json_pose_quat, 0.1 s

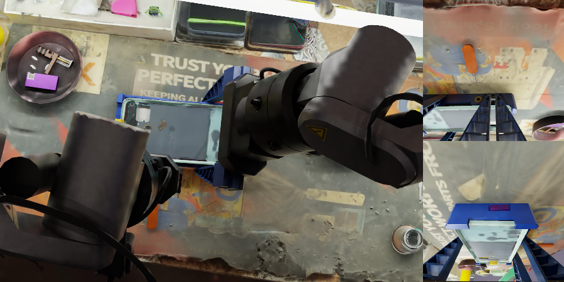R 363 20 17, -2 50 -87, -100 -4 0, 88. L 310 101 21, 20 1 -98, -5 100 0, 6. Camera 206 -12 789, 19 3 -98, 14 -99 0
{"right": {"position": [0.363, 0.020, 0.017], "rotation": [0.178, -0.697, 0.670, 0.185], "gripper": 0.088}, "left": {"position": [0.310, 0.101, 0.021], "rotation": [0.101, -0.027, 0.994, 0.003], "gripper": 0.006}}

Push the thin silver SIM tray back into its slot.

{"right": {"position": [0.362, 0.020, 0.019], "rotation": [0.177, -0.698, 0.668, 0.187], "gripper": 0.075}}
